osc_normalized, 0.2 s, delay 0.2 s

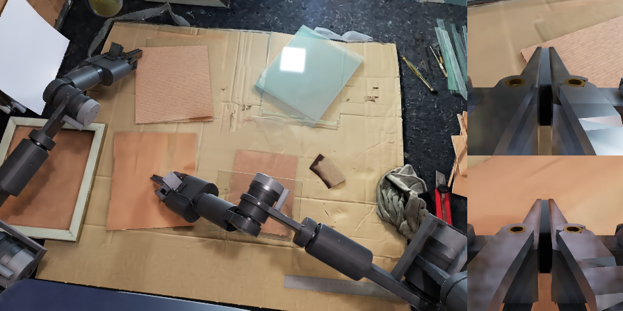R 416 185 27, 42 66 -62, 85 -53 0, 0. L 771 319 27, 79 -21 -57, -25 -97 0, 0. Camera 49 -49 975, 43 6 -90, 14 -99 0

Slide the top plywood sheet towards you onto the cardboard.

[-0.020, -0.036, 0.006, -0.014, 0.005, 0.000, 1.00, 0.000, 0.000, 0.000, 0.000, 0.000, 0.000, 1.00]
